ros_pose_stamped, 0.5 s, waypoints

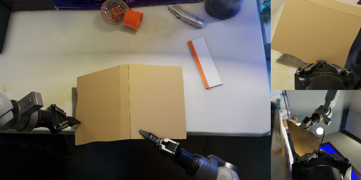R 307 95 98, 45 82 35, 3 -40 92, 5. L 347 309 54, 14 -42 -90, -92 -40 4, 0. Camera 153 1 864, 35 14 -93, 4 -99 -14
right_pose: {position: {x: 0.3074, y: 0.0954, z: 0.0975}, orientation: {x: 0.201, y: 0.536, z: 0.812, w: 0.113}}
right_gripper: {position: 0.0045}
left_pose: {position: {x: 0.3470, y: 0.3091, z: 0.0539}, orientation: {x: 0.818, y: -0.529, z: 0.178, w: 0.140}}
left_gripper: {position: 0.0000}

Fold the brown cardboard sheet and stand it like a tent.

right_pose: {position: {x: 0.3414, y: 0.0707, z: 0.1440}, orientation: {x: 0.229, y: 0.416, z: 0.874, w: 0.100}}
right_gripper: {position: 0.0000}
left_pose: {position: {x: 0.3846, y: 0.2463, z: 0.0569}, orientation: {x: 0.801, y: -0.527, z: 0.210, w: 0.190}}
